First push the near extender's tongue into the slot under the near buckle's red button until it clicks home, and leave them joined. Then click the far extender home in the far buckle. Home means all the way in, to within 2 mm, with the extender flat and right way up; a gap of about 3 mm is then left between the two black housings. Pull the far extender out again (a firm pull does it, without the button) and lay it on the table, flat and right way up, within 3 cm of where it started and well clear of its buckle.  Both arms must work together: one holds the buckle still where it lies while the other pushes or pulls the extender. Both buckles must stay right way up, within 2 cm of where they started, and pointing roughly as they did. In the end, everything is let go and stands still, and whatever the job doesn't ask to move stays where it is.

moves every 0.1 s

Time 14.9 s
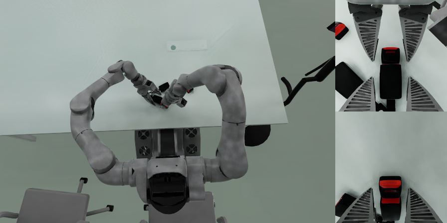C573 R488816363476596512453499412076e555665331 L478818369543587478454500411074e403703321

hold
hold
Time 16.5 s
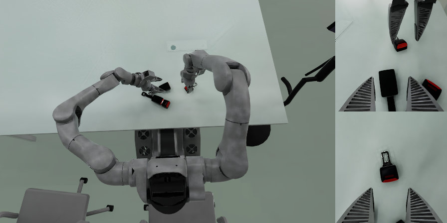C573 R524805385497600498544500410076e564666330 L487805390564574519527500404074e388700310

R522503512501482497500 L503505506500485496500
R514502506500489498500 L502505502500491498500
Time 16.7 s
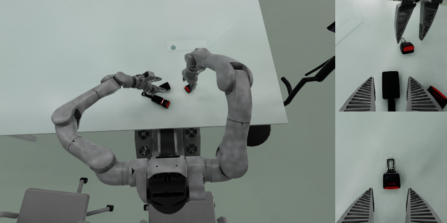C573 R527805387498600499555500416076e566668331 L487805391564572525536500407074e386702308

R509502503500495498500 L501502501500495499500e496508495
R505501500e506505500 L500502498e497506496
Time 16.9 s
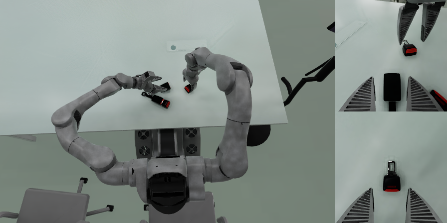C573 R528805388499600499557500418076e566668331 L488805392564572527539500408074e385703307

R504501499e506504500 L499505496
R504501499 L499503498
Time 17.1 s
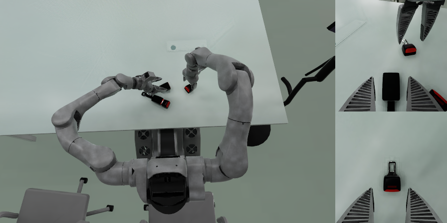C573 R528805388499600499557500418076e567669331 L488805391564572527539499408074e385703307

R504501499 L499502499
R504501499 L499502499
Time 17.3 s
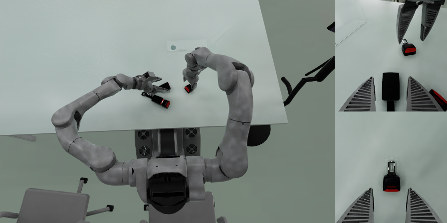C573 R528805387499600499557500418076e567669331 L488805391564572527539499408074e385703307

R503501499
R502501500
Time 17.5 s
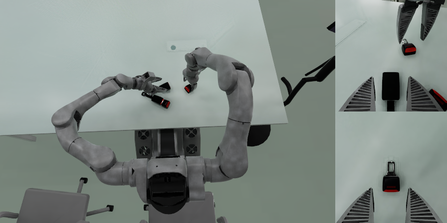C573 R528806387500600499557499418076e567669331 L488805391564572527539499408074e385703307

hold
hold
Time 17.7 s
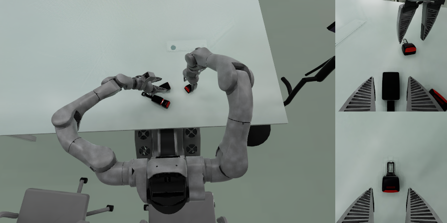C573 R529806387500600499557499418076e567669331 L488806391564572527539499408074e385703306

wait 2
R500504500 L500505500
R501509501 L500509500
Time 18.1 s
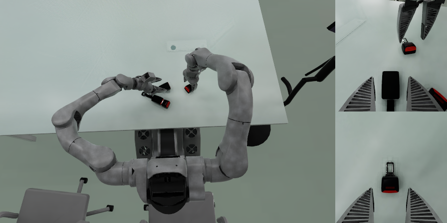C573 R529807387500600498557499418076e567670331 L487807391564572527539499408074e385704307

R501518502 L500518501
R500524502e506523504 L500523502
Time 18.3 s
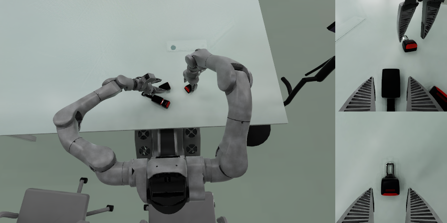C573 R529810388500600499557499418076e568673332 L487811391564572527539500408074e386706307

R500524500e507523503 L501523500
R499521499 L502519500
